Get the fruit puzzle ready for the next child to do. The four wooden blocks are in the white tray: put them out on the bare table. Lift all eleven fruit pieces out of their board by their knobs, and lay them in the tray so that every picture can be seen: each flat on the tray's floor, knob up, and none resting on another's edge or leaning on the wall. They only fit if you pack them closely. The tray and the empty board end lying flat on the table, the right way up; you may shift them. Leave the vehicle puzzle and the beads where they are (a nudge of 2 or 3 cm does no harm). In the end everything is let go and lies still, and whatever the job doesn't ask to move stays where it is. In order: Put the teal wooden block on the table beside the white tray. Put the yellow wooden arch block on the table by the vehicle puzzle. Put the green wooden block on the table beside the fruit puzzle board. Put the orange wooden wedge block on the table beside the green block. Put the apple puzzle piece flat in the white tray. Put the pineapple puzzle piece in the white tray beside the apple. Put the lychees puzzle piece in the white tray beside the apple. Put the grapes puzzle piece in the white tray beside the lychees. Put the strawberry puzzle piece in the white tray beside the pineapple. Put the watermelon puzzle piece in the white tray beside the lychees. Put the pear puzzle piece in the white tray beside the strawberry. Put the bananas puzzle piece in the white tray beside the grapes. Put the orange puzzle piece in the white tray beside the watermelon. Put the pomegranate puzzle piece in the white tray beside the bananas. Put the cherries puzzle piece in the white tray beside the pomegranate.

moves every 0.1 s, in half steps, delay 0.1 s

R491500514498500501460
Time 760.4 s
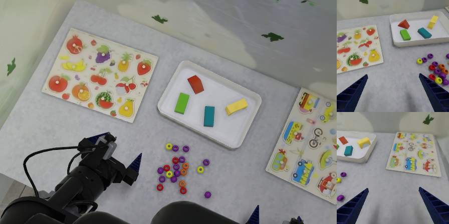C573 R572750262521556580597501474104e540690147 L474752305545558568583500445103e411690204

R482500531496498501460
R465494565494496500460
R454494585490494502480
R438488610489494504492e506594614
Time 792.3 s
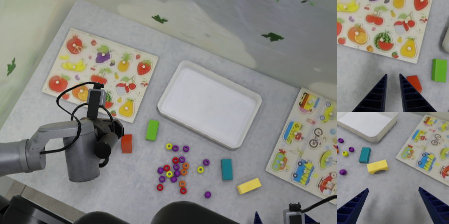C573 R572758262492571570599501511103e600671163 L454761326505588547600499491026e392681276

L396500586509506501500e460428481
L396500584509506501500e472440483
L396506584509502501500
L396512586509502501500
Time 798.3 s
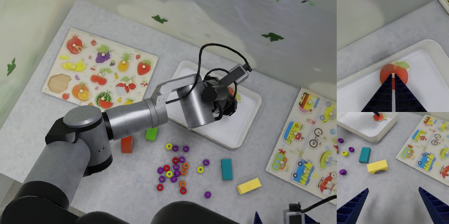C573 R572758262492571570599501511103e600671163 L548774346546582534560500420007e460697296

L501502497500498500514
L501502497500498500513
L500502496500500500509
hold
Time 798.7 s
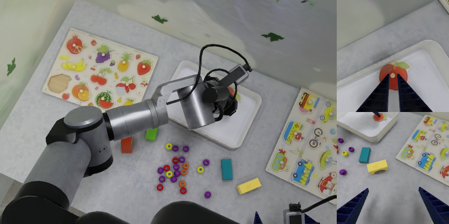C573 R572758262492571570599501511103e600671163 L549774346546582535560500420018e460697296

hold
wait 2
L494484500
L491468504
L468454512499500498506
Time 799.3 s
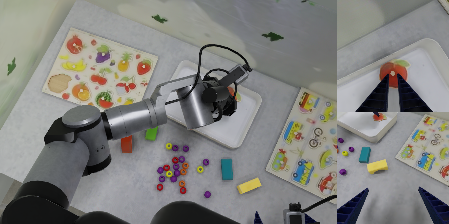C573 R572758262492571570599501511103e600671163 L547771346545582535560501420018e456696297

L443448520499498498506
L409462531
L397476532
L384492539500496500500
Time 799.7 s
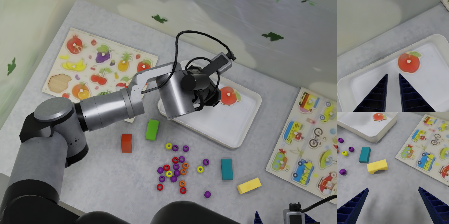C573 R572758262492571570599501511103e600671163 L529764352545582535561500421024e442693300

L389494539
L384498539
L382498540500496500500e422484483
L382500540e432486480
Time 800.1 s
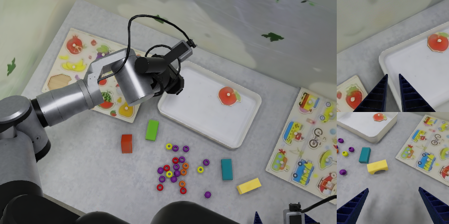C573 R572758262492571570599501511103e600671163 L505763360544582536562501422024e424689299

L384500539499496498500
L380502545
L379506543500494500500
L397518538500494500500
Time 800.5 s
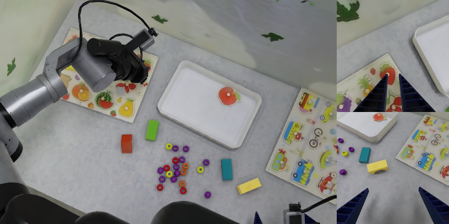C573 R572758262492571570599501511103e600671163 L481764368544582536563500423024e413685296

L414532532
L447536519
L474534510
L497518503
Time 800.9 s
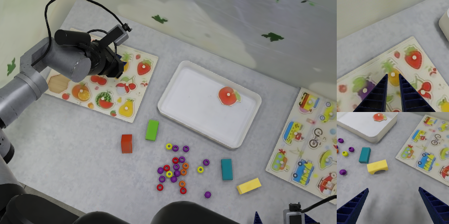C573 R572758262492571570599501511103e600671163 L469771372544582537564500423024e410685294

L499504503
hold
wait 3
L503508501
L503516501
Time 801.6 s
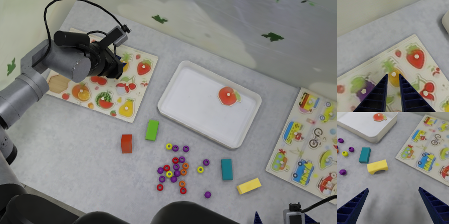C573 R572758262492571570599501511103e600671163 L469772372544582537565500424024e411686294

L500516500
L500510500
L500504500
hold
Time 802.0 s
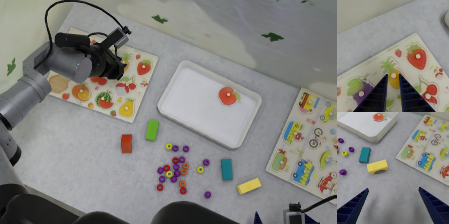C573 R572758262492571570599501511103e600671163 L469774372544582537565500424024e412687294

L500500500500498500476
L499500498500498500476
L499500498500500500489
L497502499500500500494
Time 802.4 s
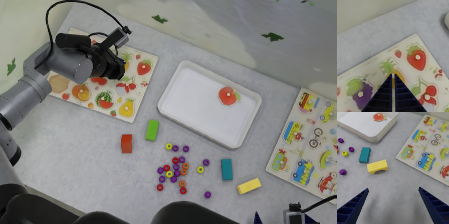C573 R572758262492571570599501511103e600671163 L469774372544582537565500424007e412687294

L498500501500500500494
L498500501501500502494
L497494499
L497484499
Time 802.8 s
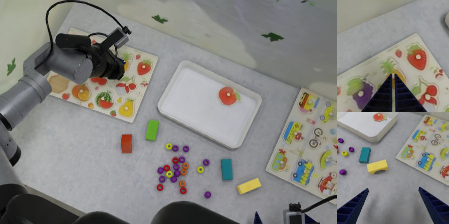C573 R572758262492571570599501511103e600671163 L469773372543582538566500425007e412686294

L509466494
L520450490500502500494
L562450471500508500494
L593460457500510500494
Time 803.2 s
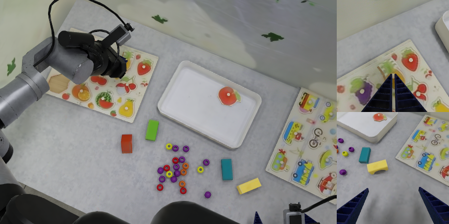C573 R572758262492571570599501511103e600671163 L474765370543582537565500424007e411684295

L622476444501512497494
L625490442500512500494
L630498438500514500494
L627496441502512499494
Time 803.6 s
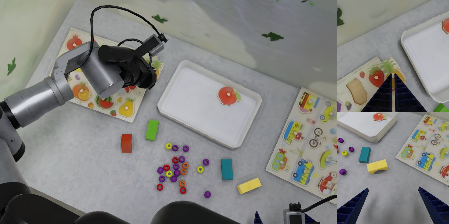C573 R572758262492571570599501511103e600671163 L496762360546582534560500420007e417687297

L626498438500512500494
L625498442500512500494e584540501
L624498445500510500494e591538496
L622498444498508501494
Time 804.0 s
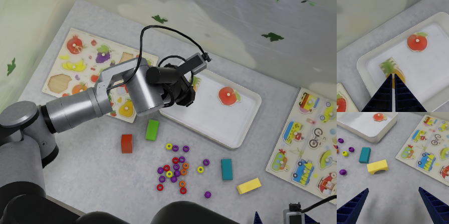C573 R572758262492571570599501511103e600671163 L526762346549582530552500415007e435695298

L623500445500510500494
L623504445500510500494
L604518453501508502494
L588530461501508502494
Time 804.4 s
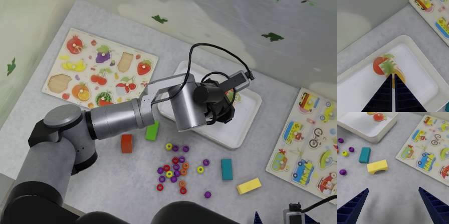C573 R572758262492571570599501511103e600671163 L552763334551582526546500411007e454698296

L550538478
L522538491
L503526501
L500508500
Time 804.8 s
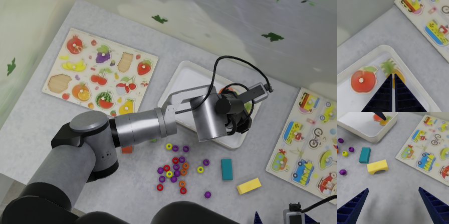C573 R572758262492571570599501511103e600671163 L559769331551582525544500410007e463698294

hold
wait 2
L499512503502498499494
L497526503500496500494
L496528495
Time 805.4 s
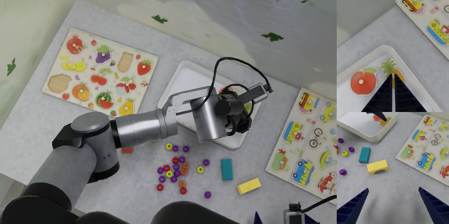C573 R572758262492571570599501511103e600671163 L559772332551582526546500411007e464699293

L499518496
L500508496
L500504496
L499502498500500500514
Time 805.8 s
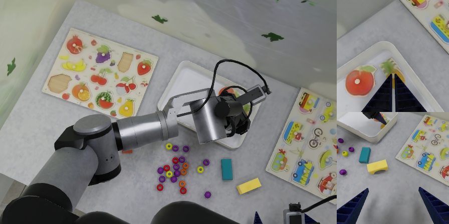C573 R572758262492571570599501511103e600671163 L559774332551582526546500411007e465699292

L499500498500500500513
L501500497500500500509e497492510
Le497492510
hold
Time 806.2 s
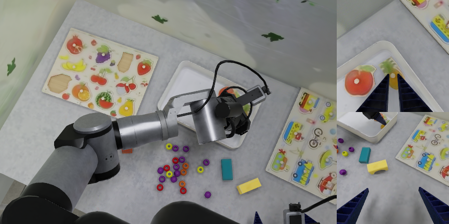C573 R572758262492571570599501511103e600671163 L559774332551582526546500411018e465699293

hold
hold
L496484500
L490466502500496500500
L459454510498486501507
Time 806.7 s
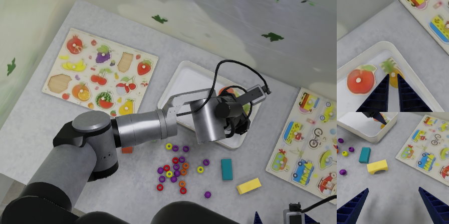C573 R572758262492571570599501511103e600671163 L558771332550582527547500412018e461698294

L431448516498478501507
L401464528498468501500
L386480528498462501500
L374494530499460503500
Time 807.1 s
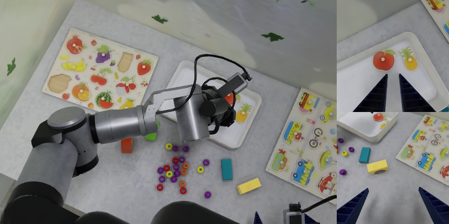C573 R572758262492571570599501511103e600671163 L538764337542583536567499425024e448699295

L376496529498462501500
L374500530496462501500
L373500533496460501500
L375498532496458501500e438508468
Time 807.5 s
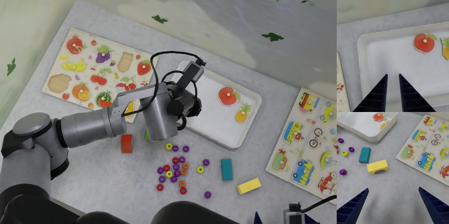C573 R572758262492571570599501511103e600671163 L511763344529585545585498448024e432700292

L373498533497458503500e444508466
L373502533497458503500
L371504533499460503500
L387518529498466501500
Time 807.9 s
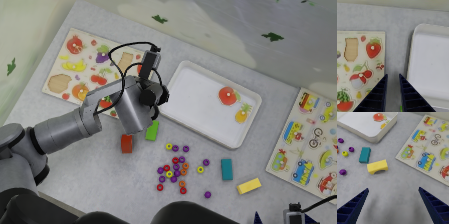C573 R572758262492571570599501511103e600671163 L485764351513586549597499476024e421700287

L404530525498470501500
L441536515499480503500
L471536507499492503500
L492522501
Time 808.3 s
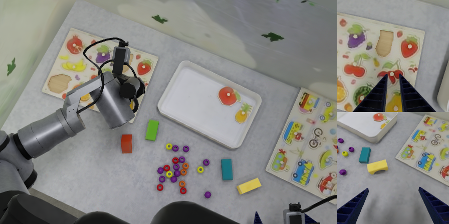C573 R572758262492571570599501511103e600671163 L472770355505586550600500490024e416700284

L495510498
Le504508494
hold
hold
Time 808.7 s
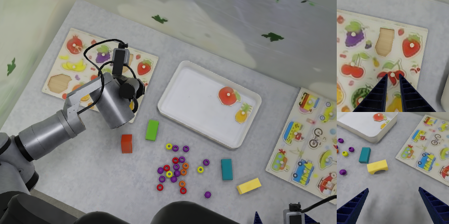C573 R572758262492571570599501511103e600671163 L472771354505587550600500490024e417701283

hold
hold
hold
hold
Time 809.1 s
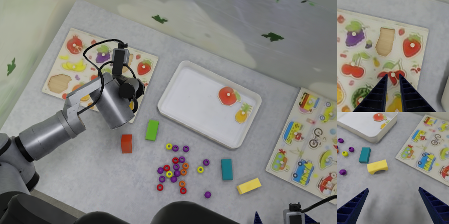C573 R572758262492571570599501511103e600671163 L472771354505587550600500490024e417701283

L498508501
L497518499
L499516498
L501512497
L503504501
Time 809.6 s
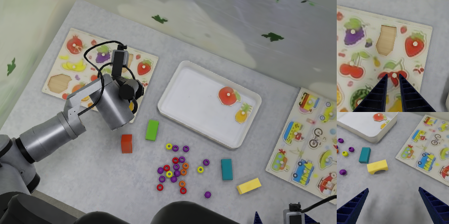C573 R572758262492571570599501511103e600671163 L471774354505587550600500491024e417702282

hold
L504500499500500500475
L504498499500500500475
L502498499500500500489
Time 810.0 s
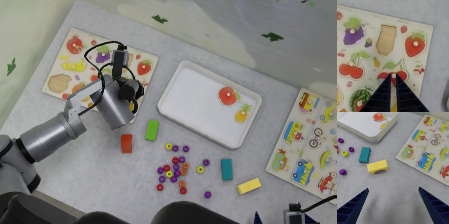C573 R572758262492571570599501511103e600671163 L471774354504587549600500491007e418702282

L503498501500500500494
L503498501500500500494
L502500499502500499494
hold
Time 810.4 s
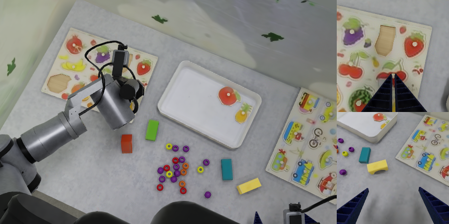C573 R572758262492571570599501511103e600671163 L471774355504587550600500491007e418702282

hold
hold
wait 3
L503492501
L503484501
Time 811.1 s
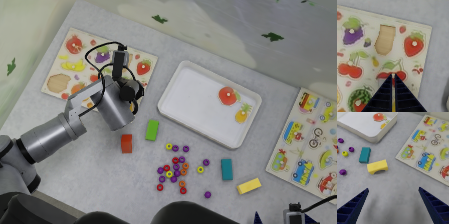C573 R572758262492571570599501511103e600671163 L471774354504586550600500491007e417702282

L509466501497504499494
L518450502499506498494
L554448507502518499494
L589456502500528500494
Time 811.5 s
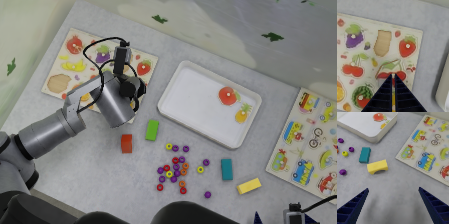C573 R572758262492571570599501511103e600671163 L476766354508587549599500484007e419700286

L614472500500534500494
L622488499500538500494
L624498498500540500494
L623498501500540500494
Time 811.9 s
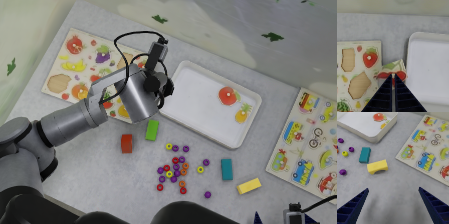C573 R572758262492571570599501511103e600671163 L502762354522587545590500457007e432699292

L623502501500538500494e584496523
L621506502500538500494e591494518
L603520498498532501494
L581530503501524502494
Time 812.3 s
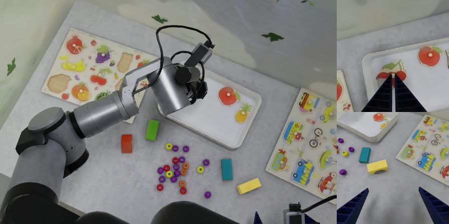C573 R572758262492571570599501511103e600671163 L527764353534586537575499434007e447698296

L546536501501514502494
L520536501
L501522502
L500506500
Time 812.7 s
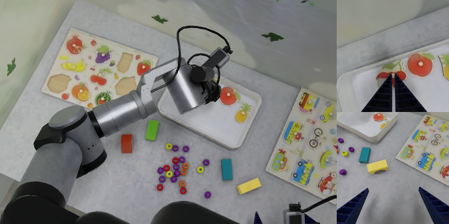C573 R572758262492571570599501511103e600671163 L534770353535587535571500429007e455698296

hold
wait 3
L501512502
L502526499
L499524498
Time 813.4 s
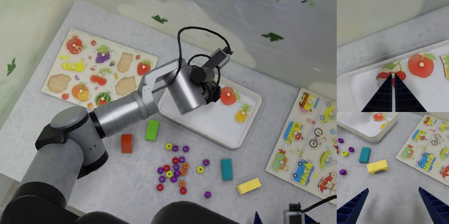C573 R572758262492571570599501511103e600671163 L534772354536586536571500429007e456698296

L497516497
L497508499
L499506498
L500502500500500500514
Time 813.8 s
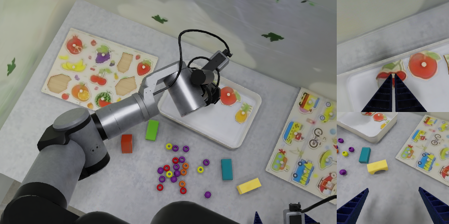C573 R572758262492571570599501511103e600671163 L534774353535587535571500429007e457698295

L499500498500500500513
L499500498500500500509
hold
hold
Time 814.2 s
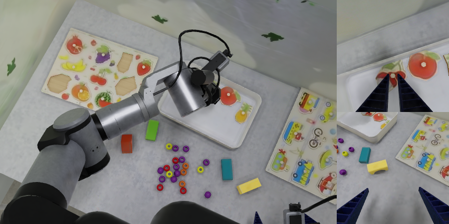C573 R572758262492571570599501511103e600671163 L534774353535587535571500429018e456698296

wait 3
L494484502
L491466504500498500500
L466452513499490498506
L441448519499484498506
L408464530500476500500
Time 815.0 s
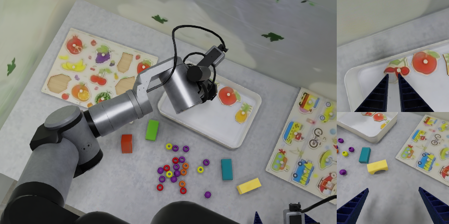C573 R572758262492571570599501511103e600671163 L526766356532587538575501434023e449698297

L395478533499470498500
L382490538500468500500
L382496540500470500500
L382500538500468500500
